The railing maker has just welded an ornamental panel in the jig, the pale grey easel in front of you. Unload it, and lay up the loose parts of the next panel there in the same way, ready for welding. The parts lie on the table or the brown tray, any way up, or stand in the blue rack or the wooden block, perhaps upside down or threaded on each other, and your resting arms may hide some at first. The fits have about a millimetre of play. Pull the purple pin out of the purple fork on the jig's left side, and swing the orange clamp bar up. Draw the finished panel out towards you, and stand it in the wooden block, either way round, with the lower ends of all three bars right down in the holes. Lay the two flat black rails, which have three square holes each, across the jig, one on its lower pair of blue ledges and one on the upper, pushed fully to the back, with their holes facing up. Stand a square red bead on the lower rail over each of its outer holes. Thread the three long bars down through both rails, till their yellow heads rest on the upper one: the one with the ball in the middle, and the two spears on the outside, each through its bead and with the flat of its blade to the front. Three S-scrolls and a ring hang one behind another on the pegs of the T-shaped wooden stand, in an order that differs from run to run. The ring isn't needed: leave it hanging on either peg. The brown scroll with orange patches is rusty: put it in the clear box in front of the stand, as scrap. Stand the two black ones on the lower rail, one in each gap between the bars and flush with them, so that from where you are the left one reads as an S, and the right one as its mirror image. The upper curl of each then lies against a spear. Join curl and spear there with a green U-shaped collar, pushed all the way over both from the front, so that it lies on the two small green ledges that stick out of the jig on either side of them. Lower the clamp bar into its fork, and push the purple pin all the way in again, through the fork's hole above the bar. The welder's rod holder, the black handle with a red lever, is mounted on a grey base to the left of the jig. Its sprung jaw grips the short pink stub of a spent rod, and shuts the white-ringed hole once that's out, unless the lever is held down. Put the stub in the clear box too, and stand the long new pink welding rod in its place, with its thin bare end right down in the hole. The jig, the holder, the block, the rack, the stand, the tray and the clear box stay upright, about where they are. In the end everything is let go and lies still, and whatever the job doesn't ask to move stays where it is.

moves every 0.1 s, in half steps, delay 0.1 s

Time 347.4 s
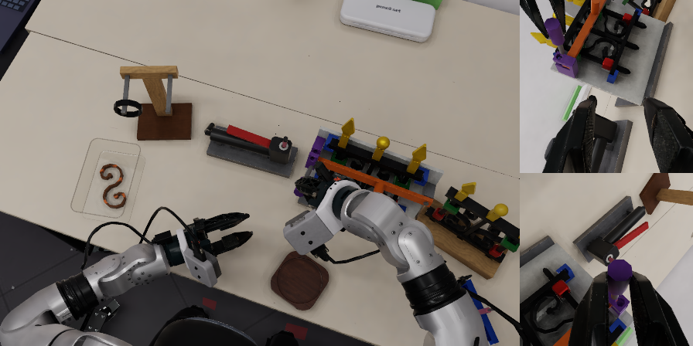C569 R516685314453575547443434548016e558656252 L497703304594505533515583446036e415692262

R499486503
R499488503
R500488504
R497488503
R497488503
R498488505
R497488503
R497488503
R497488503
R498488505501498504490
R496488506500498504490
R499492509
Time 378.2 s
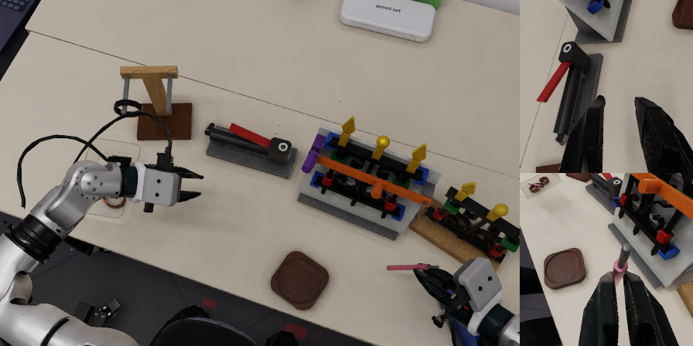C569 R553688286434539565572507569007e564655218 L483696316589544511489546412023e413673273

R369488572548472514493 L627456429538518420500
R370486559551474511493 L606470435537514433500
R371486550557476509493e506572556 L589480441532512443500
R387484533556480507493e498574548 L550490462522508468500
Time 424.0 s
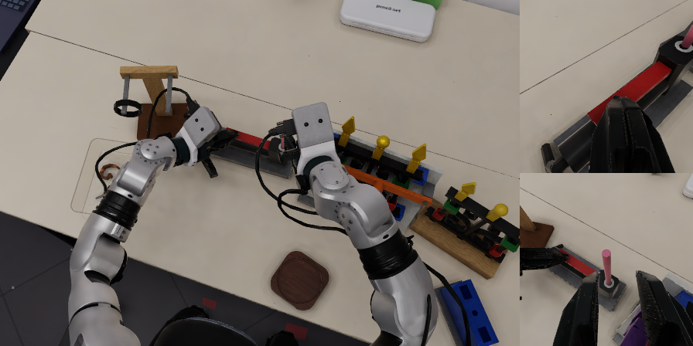C569 R517681334473553580595503530028e549664261 L490713351578544544549500413000e437688287

R532496414525478527513e576572406 L511458500
R532518407525494523518 L506452500
R529520412529506515512 L504444499
R525538418527518503513 L506452487508496497514
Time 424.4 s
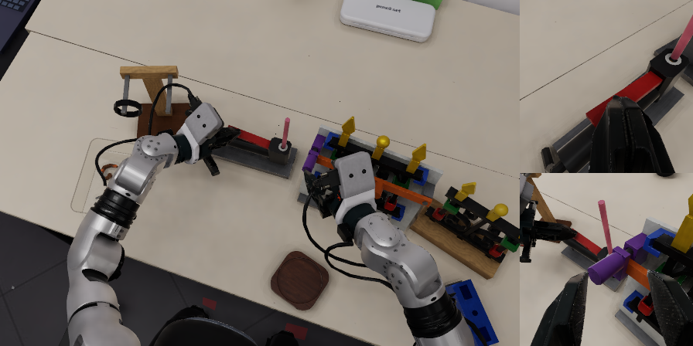C569 R525688318463541583593514535051e561676243 L491708350578544544550499413000e436687287

R530542425528528494508 L508470476508492499505
R537550427521530488505 L504480454504490494516
R543554426517528483500 L497478439502490489514
R543548433510522481500 L479482420501488487540
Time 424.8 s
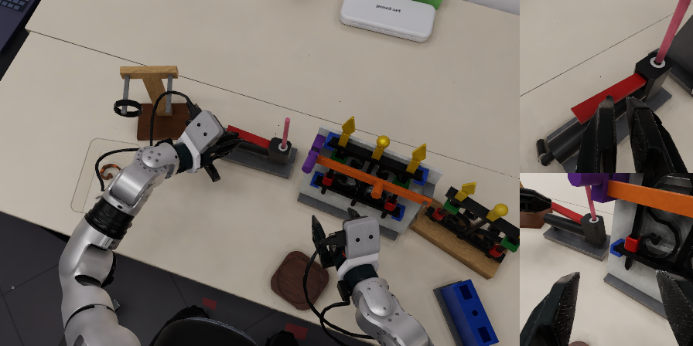C569 R532702304480536591598508519059e563684224 L491708342575544549555498417019e431690282

R538542441506516483500 L465484413502486489532
R524518466505508490500 L465484411510484492527
R510502486504502494500 L471484415518482496512
R501494497 L480478422519484493505
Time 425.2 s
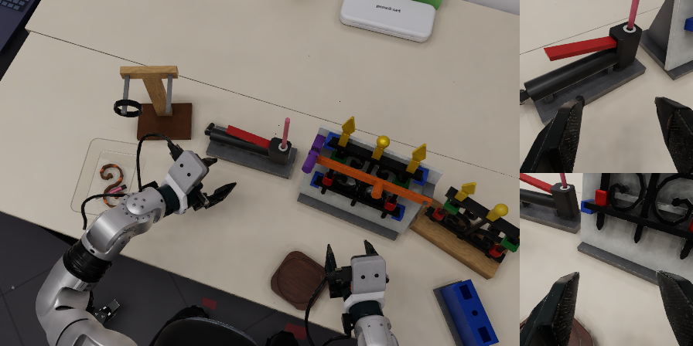C569 R537707297490535593599501511059e562684213 L484710326571542557564498423059e423696269

R499500496 L487472426515486490500
R498502494 L497472456511492490500e495516453
R498502494 L502476482508498493500e503510480
R498502494 L500488500
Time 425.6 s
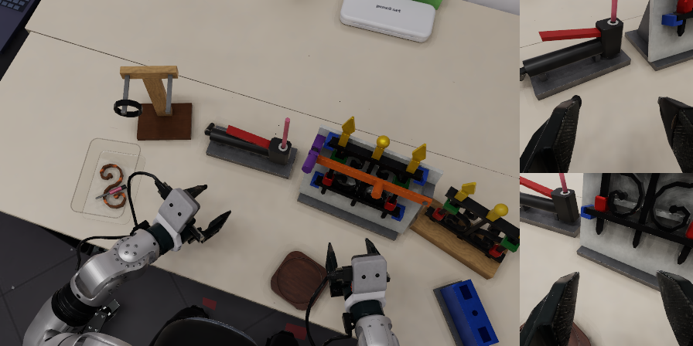C569 R537706297489534593599500511059e562683213 L483707317569535563568498427059e419699258

R500504494 L496496501
R500504494
R500504494
R500504494
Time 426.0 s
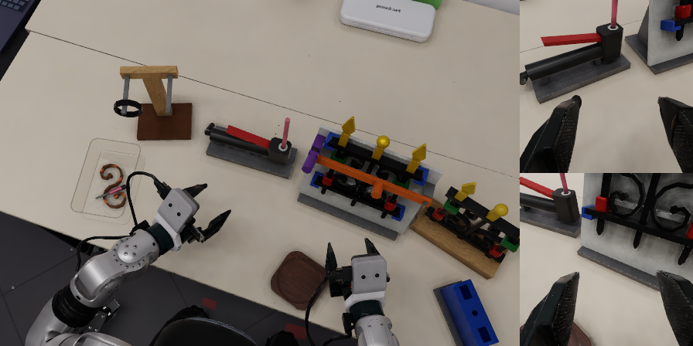C569 R537706297489534593599500511059e562683213 L482707317569535563568499426059e420699258

R500504494
R500504494
hold
hold
hold
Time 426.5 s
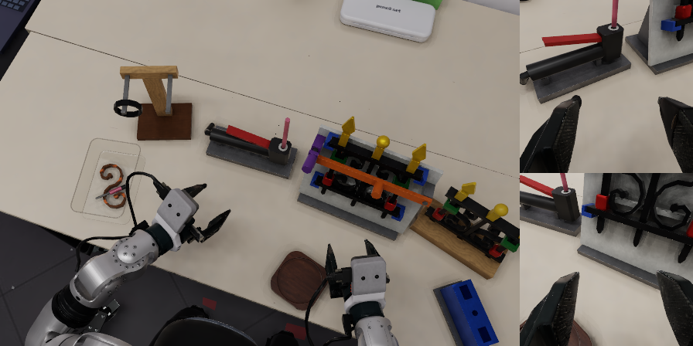C569 R537706296489534593599500511059e562683213 L482707317569535564568499427059e420699258

hold
hold
hold
hold
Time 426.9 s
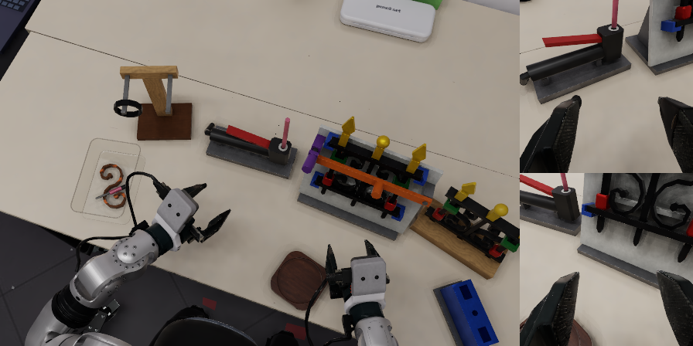C569 R537707296489535593599500511059e562683213 L482707317569534564568499427059e420699258

hold
hold
hold
hold
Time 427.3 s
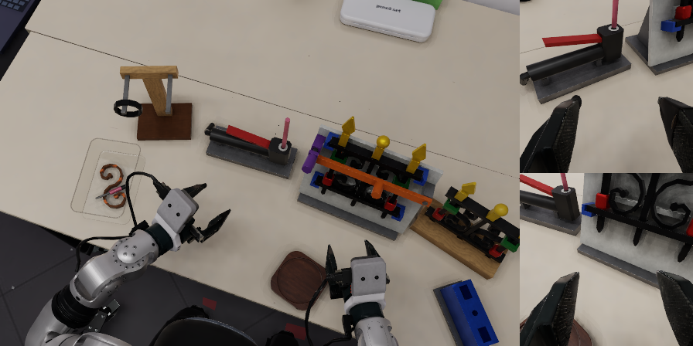C569 R537707296489535593599500511059e562683213 L482707317569534564568499427059e420699258

hold
hold
hold
hold
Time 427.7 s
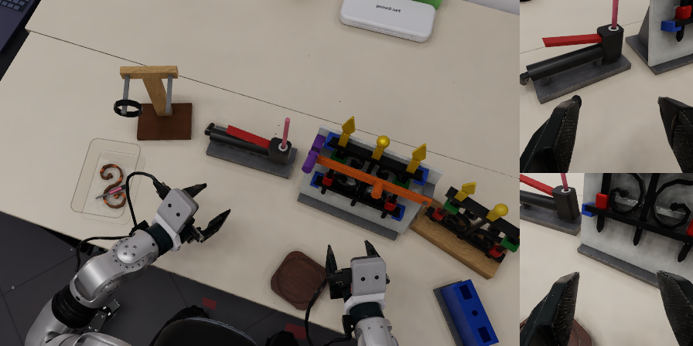C569 R537707296489535593599500511059e562683213 L482707317569534564568499427059e420699258

hold
hold
hold
hold
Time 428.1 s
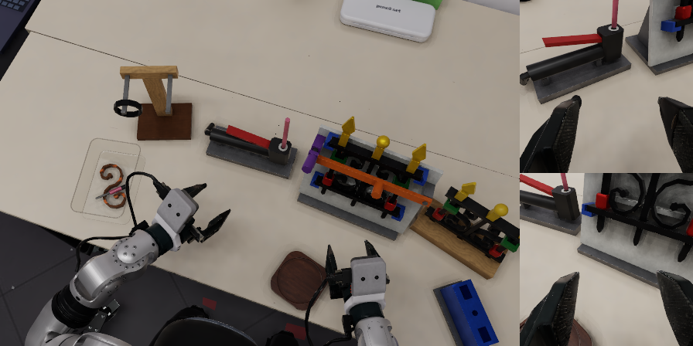C569 R537707296489535593599500511059e562683213 L482707317569534564568499427059e420699258

done
